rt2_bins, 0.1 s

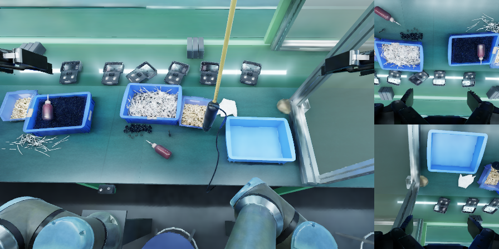R 375 -355 416, 48 1 -87, -3 100 0, 88. L 369 370 421, 49 1 -87, -1 100 0, 88. Camera 65 -3 753, 44 1 -90, 2 -100 -1

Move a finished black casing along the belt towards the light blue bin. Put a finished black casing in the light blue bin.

0 132 130 126 124 129 134 116 132 128 126 124 129 134 116
